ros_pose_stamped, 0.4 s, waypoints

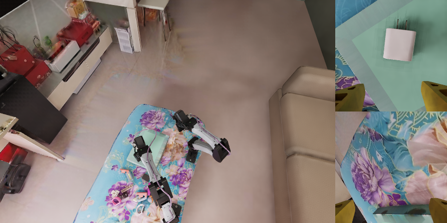R 187 -368 132, 46 -37 -80, -65 48 -59, 73. L 333 -53 112, 28 -16 -95, -50 -87 0, 59. Camera 32 241 1269, 19 -50 -84, -94 -35 0
right_pose: {position: {x: 0.1868, y: -0.3676, z: 0.1318}, orientation: {x: -0.424, y: 0.850, z: -0.284, w: 0.130}}
right_gripper: {position: 0.0735}
left_pose: {position: {x: 0.3332, y: -0.0526, z: 0.1121}, orientation: {x: 0.953, y: -0.255, z: 0.158, w: 0.044}}
left_gripper: {position: 0.0588}

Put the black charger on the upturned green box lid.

right_pose: {position: {x: 0.1867, y: -0.3675, z: 0.1319}, orientation: {x: -0.425, y: 0.850, z: -0.284, w: 0.130}}
right_gripper: {position: 0.0738}
left_pose: {position: {x: 0.2378, y: 0.0627, z: 0.1096}, orientation: {x: 0.985, y: -0.056, z: 0.163, w: 0.007}}
left_gripper: {position: 0.0655}
